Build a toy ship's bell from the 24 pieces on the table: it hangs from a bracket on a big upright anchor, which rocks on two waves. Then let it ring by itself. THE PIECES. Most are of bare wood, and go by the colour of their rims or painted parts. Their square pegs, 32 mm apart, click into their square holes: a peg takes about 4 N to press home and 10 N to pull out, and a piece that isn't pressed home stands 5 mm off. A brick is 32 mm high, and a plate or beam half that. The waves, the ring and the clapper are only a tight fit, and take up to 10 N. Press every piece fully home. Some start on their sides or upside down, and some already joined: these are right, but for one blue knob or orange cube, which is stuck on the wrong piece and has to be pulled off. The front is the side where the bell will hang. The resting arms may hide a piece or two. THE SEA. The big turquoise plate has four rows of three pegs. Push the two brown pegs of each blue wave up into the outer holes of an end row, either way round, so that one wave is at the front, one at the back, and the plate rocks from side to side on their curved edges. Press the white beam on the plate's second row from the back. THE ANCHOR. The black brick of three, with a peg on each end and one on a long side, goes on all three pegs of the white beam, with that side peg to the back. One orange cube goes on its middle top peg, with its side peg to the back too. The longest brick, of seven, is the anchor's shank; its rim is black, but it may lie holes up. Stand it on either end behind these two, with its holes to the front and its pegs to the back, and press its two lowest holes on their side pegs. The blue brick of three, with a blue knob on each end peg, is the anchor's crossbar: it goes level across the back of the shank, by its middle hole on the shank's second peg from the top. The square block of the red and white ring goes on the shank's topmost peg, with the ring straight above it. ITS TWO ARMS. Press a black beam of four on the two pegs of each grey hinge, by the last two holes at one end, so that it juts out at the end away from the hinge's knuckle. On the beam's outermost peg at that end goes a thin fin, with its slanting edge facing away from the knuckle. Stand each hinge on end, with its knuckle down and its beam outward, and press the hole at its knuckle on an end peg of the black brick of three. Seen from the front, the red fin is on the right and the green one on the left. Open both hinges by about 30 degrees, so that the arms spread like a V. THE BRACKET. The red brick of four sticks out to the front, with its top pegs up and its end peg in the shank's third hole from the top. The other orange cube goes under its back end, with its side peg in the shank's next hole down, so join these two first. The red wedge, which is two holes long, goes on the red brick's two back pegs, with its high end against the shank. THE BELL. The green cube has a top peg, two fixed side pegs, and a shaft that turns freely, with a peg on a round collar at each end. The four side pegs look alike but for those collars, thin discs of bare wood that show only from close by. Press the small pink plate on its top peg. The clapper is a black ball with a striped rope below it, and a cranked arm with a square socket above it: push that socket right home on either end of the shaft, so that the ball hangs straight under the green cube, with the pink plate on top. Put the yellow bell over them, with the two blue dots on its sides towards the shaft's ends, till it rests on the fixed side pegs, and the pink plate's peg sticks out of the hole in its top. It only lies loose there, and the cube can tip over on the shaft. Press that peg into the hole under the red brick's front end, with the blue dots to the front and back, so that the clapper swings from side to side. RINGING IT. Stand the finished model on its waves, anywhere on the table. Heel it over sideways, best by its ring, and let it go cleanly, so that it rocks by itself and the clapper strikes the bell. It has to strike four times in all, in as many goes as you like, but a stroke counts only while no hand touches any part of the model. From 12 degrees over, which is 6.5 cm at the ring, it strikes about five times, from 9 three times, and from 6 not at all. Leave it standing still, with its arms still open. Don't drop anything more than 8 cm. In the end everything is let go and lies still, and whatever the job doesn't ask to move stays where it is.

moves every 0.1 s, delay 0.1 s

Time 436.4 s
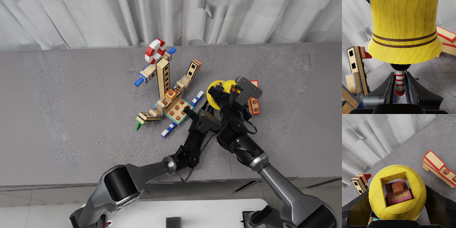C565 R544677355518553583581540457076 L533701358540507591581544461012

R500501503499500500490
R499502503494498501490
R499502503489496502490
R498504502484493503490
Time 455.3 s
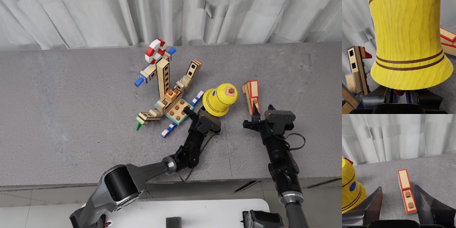C565 R572686346499527596600507499050 L533701358540506591581544461012

R511535506503492498500
R512533506503493499500
R512530506504494500500
R511523506504496502500
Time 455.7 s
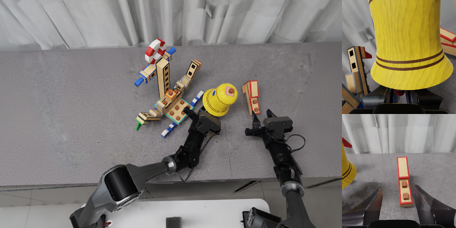C565 R575699346489526596599501511050 L533701358540506591581544461012

R510516507504499502500
R510512509504501503500
R510510509504502503500
R512508509505504504500
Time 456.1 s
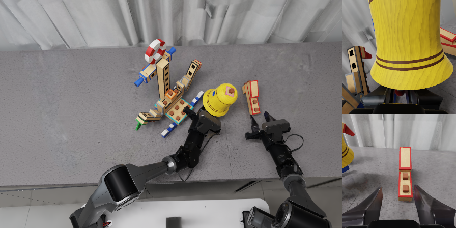C565 R576707347483526595598497519050 L533701358540506591581544461012

R512505508505505504500
R512503507505505504500
R512502507504505504500
R512502507504505505500
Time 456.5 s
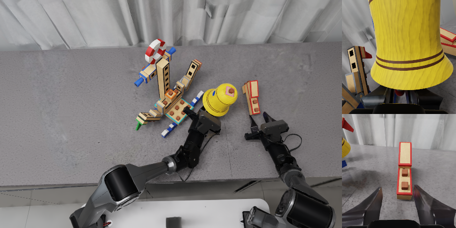C565 R576710349482524595598496520050 L533701358540506591581544461012

R512502506504506505500
R511498506504506504500
R511496505504506504500
R510495504503505504500
